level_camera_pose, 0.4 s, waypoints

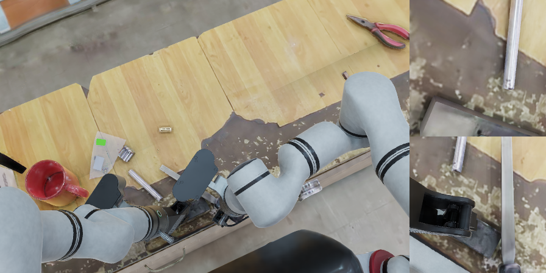R 43 872 114, -8 100 5, 53 0 85, 27. L -46 880 93, 32 94 15, 57 -32 76, 0. Camera 911, 0 95 30, 100 0 0
R511718279492600505553500585027 L489720273532594515557468576000

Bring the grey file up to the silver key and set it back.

R512717279490600502525500597000
